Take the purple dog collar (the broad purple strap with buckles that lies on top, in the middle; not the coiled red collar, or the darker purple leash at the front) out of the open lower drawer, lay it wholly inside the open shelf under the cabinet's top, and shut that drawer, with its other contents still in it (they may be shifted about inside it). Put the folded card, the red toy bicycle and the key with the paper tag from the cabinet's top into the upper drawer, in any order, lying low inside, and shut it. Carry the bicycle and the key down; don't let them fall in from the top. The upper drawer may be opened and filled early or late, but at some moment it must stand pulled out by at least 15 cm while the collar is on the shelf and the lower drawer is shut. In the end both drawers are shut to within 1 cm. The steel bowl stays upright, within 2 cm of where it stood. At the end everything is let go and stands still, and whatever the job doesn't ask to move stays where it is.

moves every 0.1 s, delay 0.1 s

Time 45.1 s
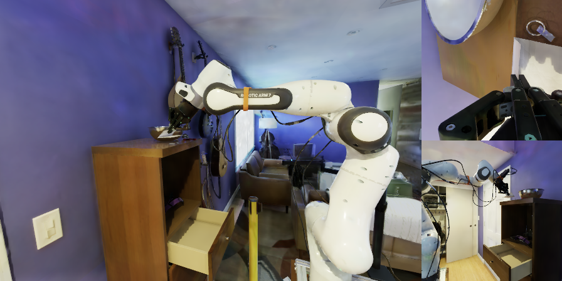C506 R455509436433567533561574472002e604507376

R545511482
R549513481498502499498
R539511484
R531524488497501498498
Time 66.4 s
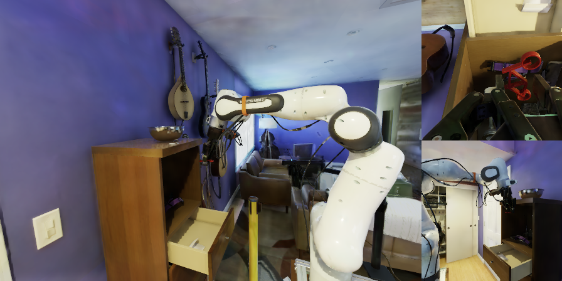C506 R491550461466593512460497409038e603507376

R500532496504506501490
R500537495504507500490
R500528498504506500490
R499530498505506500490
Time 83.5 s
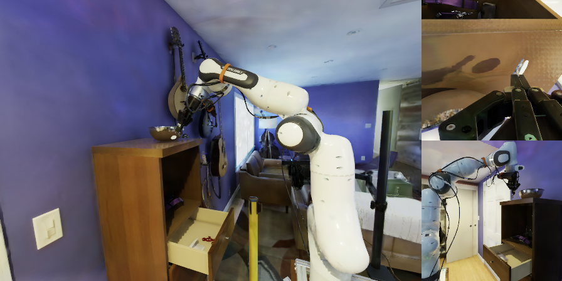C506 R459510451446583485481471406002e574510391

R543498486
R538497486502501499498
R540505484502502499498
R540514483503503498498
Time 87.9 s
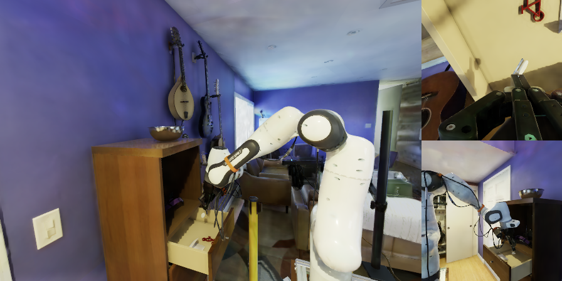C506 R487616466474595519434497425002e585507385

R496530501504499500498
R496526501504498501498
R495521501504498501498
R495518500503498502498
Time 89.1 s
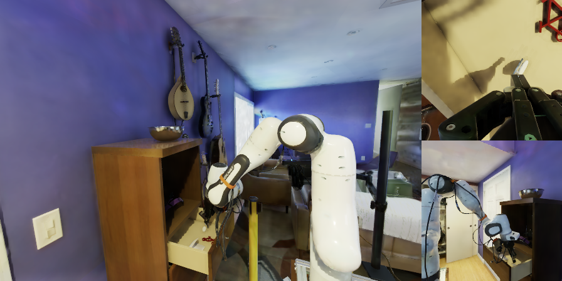C506 R488636467476595521432499426002e574510391

R494500497503496502498
R494498496502496501498
R495498496502496501498
R495498496502496501538
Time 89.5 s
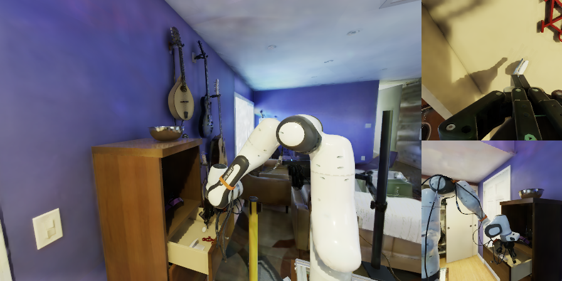C506 R487637467476595522432499426002e573510391

R495498496502496501538
R496498497502496501536
R497498498501497501527
R499498500501498501518
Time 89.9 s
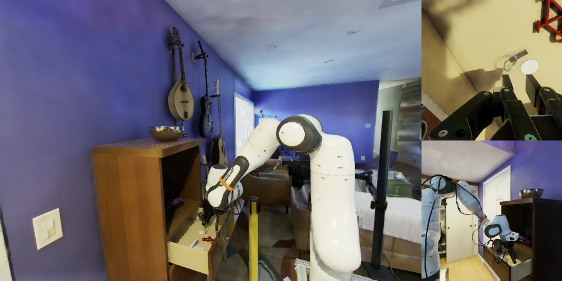C506 R486637466474594522434500425026e573510391

R501498501500499500509
R501499501
hold
hold
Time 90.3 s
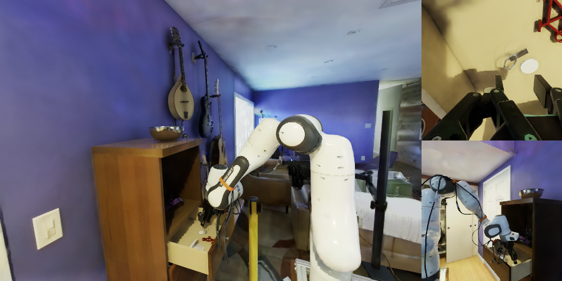C506 R486637466474594522435500424040e573510391

hold
hold
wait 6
R507477497
R513456494
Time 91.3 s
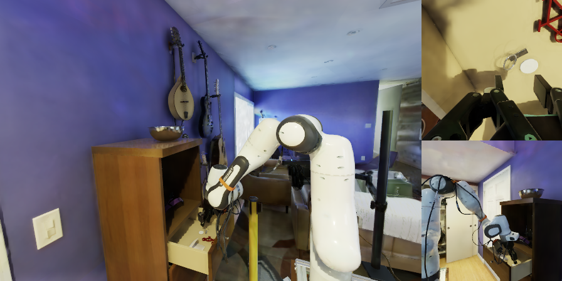C506 R486637466474594522435500424040e574510390

R523438489500499499500
R532429485501498499500
R541442478500496497500
R547460472500494496500
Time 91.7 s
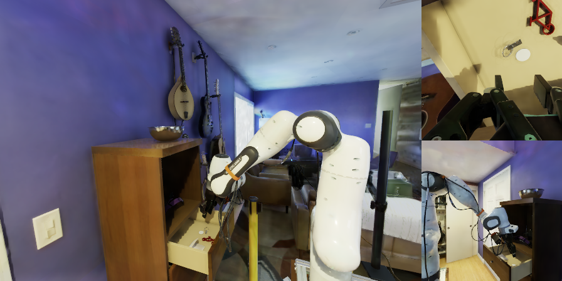C506 R490621464474594521437500422040e586507384

R549477468500492494500
R549491467500490493500
R548497467500489493500
R547500468500488493500
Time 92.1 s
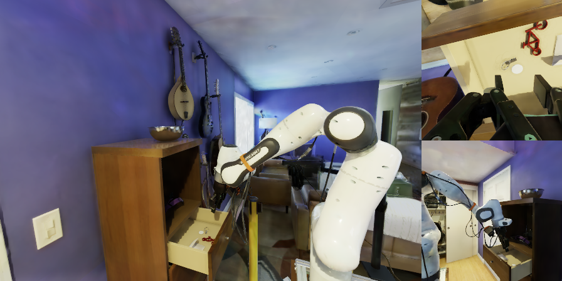C506 R502613456478596517443501418040e602507375

R535500478500491495500
R536500478500491495500
R538501478501490494500
R543502475501489493500
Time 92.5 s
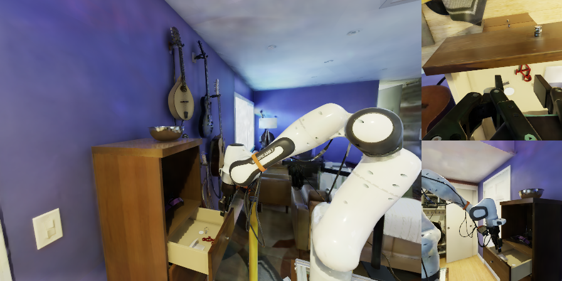C506 R512613448482597513452503412040e612509370

R535516479501491495500
R526530485501493497500
R518539490501495498500
R506540499502496499500
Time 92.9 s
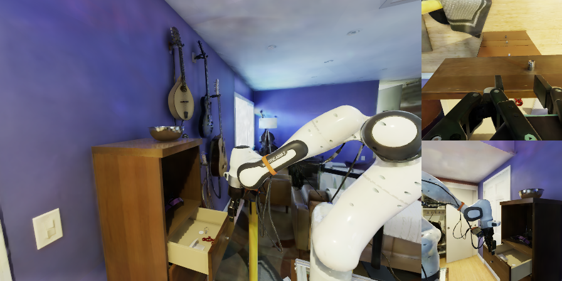C506 R522617441487599510460504408040e618512366

R496536506502498500500
R488525511
R484517514
R481510515
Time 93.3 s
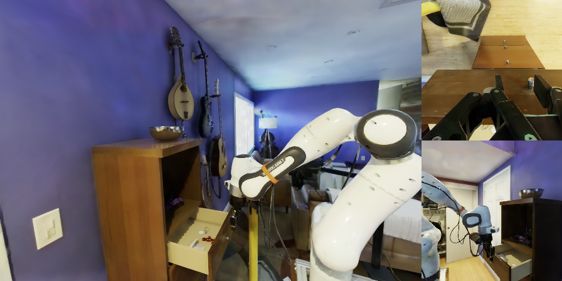C506 R522626440488599510462505407040e615510368

R477505516
R472502517
R468501518
R461502520501501502500
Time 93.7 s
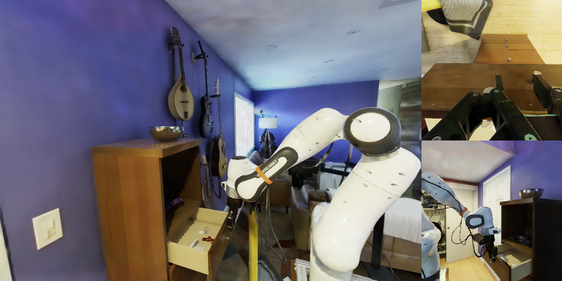C506 R518627442488599511464506407040e609509371

R455503522
R447503525501501503500
R441503527502501503500
R446503525502501503500
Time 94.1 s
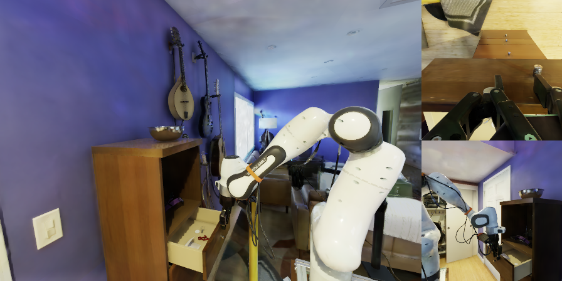C506 R510627445487599510463505407040e601507376

R444503526502501503500
R443503527502501503500
R449503525502501503500
R447503526502500503500
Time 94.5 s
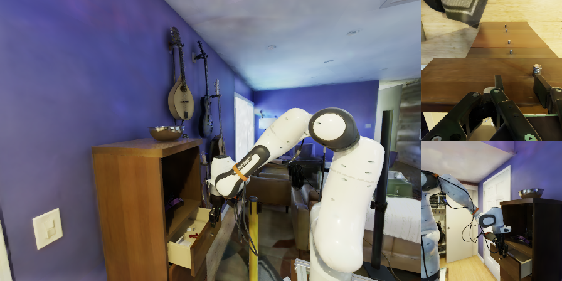C506 R498627450486599510463505407040e590507382

R448503525502500503500
R450503524502500502500
R460503520502501502500
R464503519
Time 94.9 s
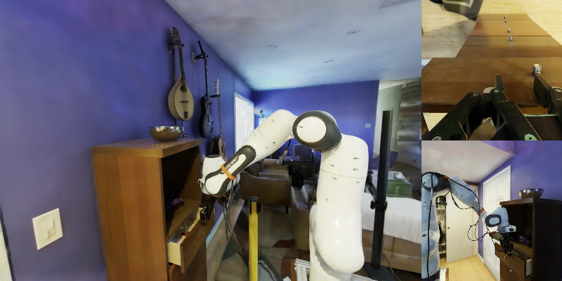C506 R487627454485598510463504407040e581508386

R468503517
R471503516
R473503515
R476503513
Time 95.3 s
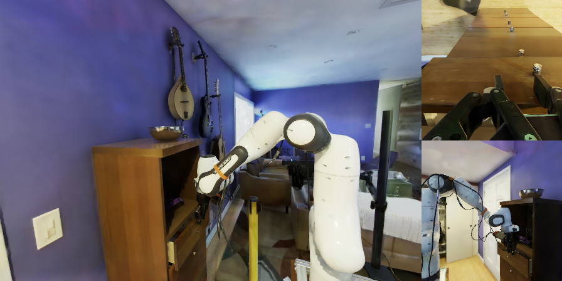C506 R481627457484598511463504407040e575509388

R478503512
R480503511
R481503511
R481503511501500501500
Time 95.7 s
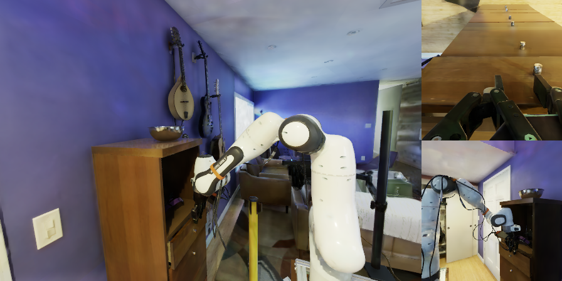C506 R477627459484598511463504407040e572510389

R484503509
R487503508
R489503507
R490503506
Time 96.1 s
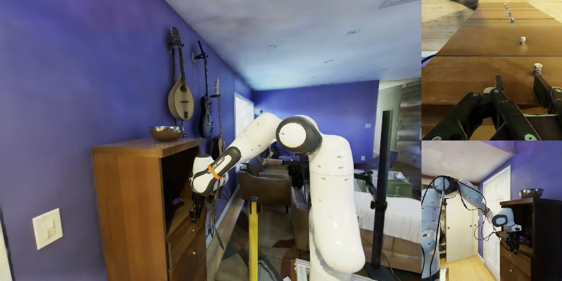C506 R475627459483598511463504407040e571510390

R491503506
R491503506
R493503505
R496503504
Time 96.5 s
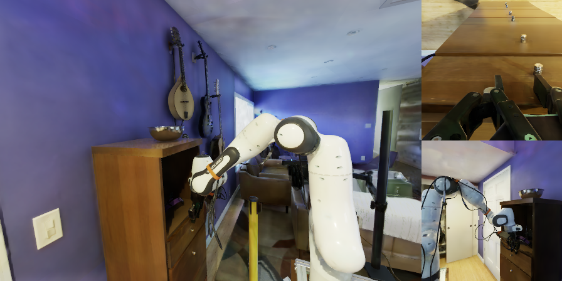C506 R474627460483598511463504407040e569511390

R496501504
R495500504
R495499504
R512484497501501501523
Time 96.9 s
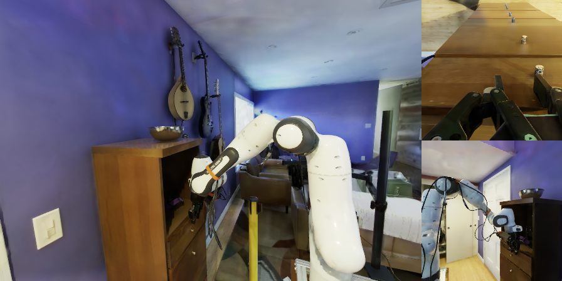C506 R474628460484598511463504407040e569511390

R528469491501501501523
R544454484501501501540
R560444476501500500535
R556457475501501500526
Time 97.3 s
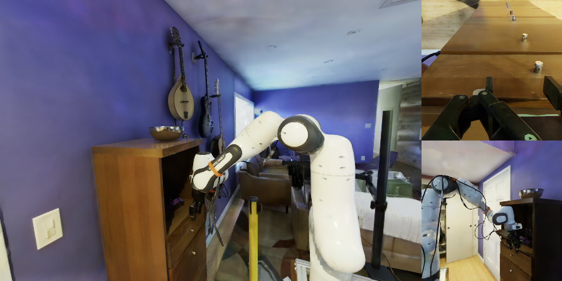C506 R476622460483598511463504407065e574510389

R545474478500501499517
R533491483500501499508
R524502489
R519506493501502497500
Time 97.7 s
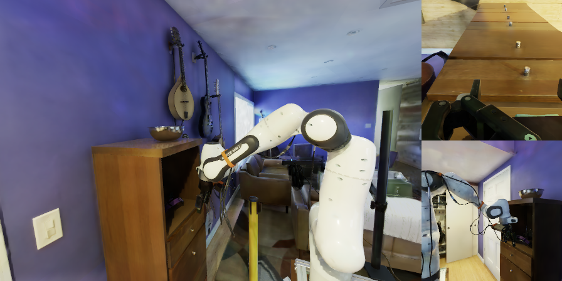C506 R484611456481597511464504407086e587507383

R517505495501502497500
R514502495
R510498496
R507496498
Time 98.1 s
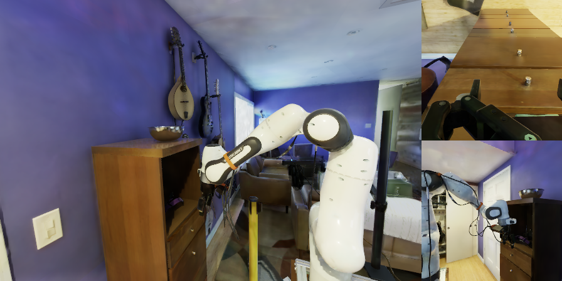C506 R488614455483598512463505407086e588507383

R504496499
R501498500
hold
R498502501
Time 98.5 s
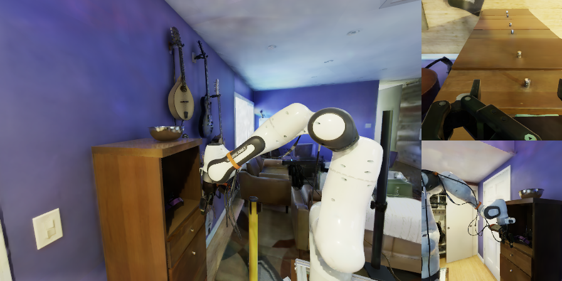C506 R489612454483598512462505407086e591507382

R498502501
R498502501
R498502501
R498502501
R498502501
R498501501
R497500501
R497499501
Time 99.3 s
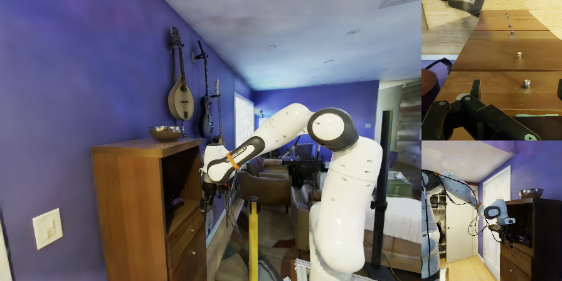C506 R490613454484598512462505407086e591507382

R497499502
R497499502
R497499501
R498499501
hold
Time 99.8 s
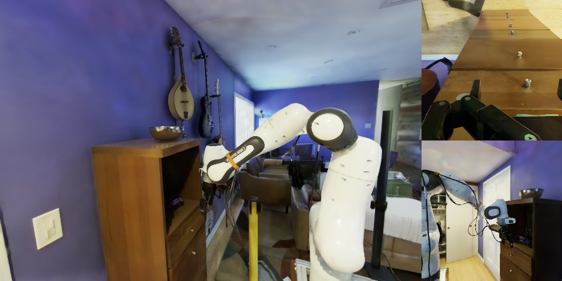C506 R489613455484598512462505408086e590507382

hold
hold
hold
hold
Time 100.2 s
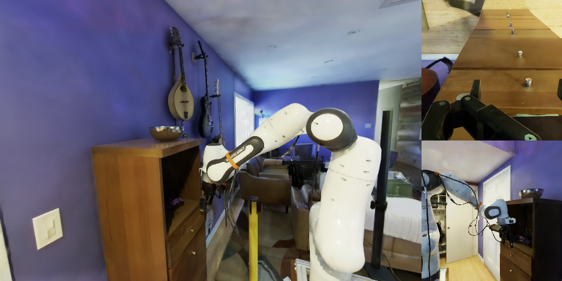C506 R489613455483598512462505408086e590507382

hold
hold
hold
hold
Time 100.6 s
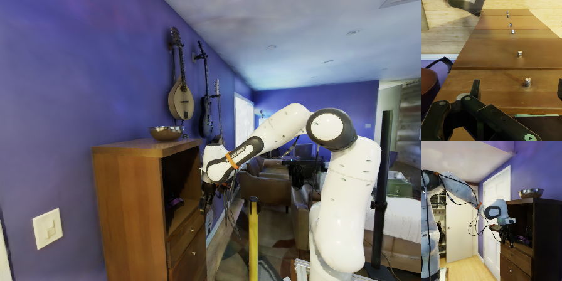C506 R489613455483598512462505407086e590507382

hold
hold
hold
hold
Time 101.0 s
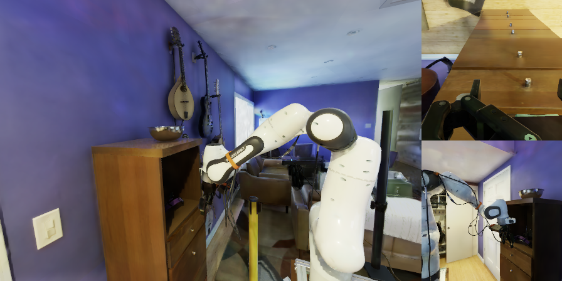C506 R489613455483598512462505407086e590507382

done
